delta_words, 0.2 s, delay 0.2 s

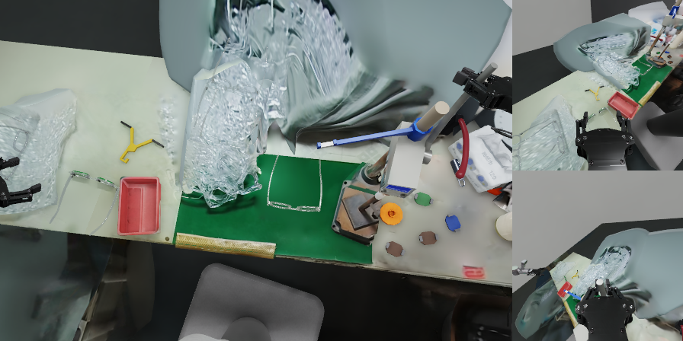R 349 563 329, -69 29 67, 72 42 55, 17. L -470 739 209, 58 59 56, 70 0 -72, 70. Camera 1003, 0 96 29, 100 0 0

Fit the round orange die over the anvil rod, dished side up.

R right 2 up 3 near 3 tipaway 1 open 19
